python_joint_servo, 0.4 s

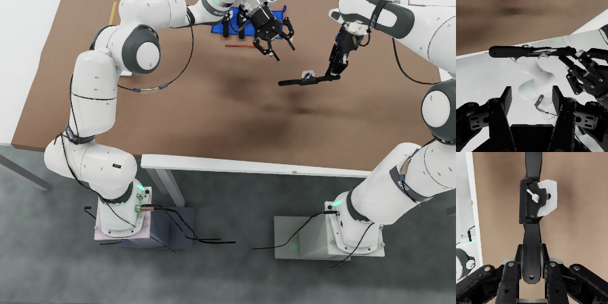R joints 54 -9 -44 -126 11 99 -76, 393 -283 157, -40 20 -89, 91 -4 -42, 24. L joints -16 49 -34 -70 -44 90 -44, 441 -125 196, -73 -61 -30, 49 -78 39, 57. Camera -299 25 1114, 37 2 -93, 7 -100 1
right.servo_j([0.948, -0.150, -0.766, -2.195, 0.192, 1.735, -1.328])
right.gripper.move(0.024)
left.servo_j([-0.277, 0.849, -0.590, -1.213, -0.768, 1.576, -0.769])
left.gripper.move(0.057)

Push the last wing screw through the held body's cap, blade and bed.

right.gripper.move(0.000)
left.servo_j([-0.205, 0.503, -0.534, -1.545, -0.602, 1.719, -0.598])
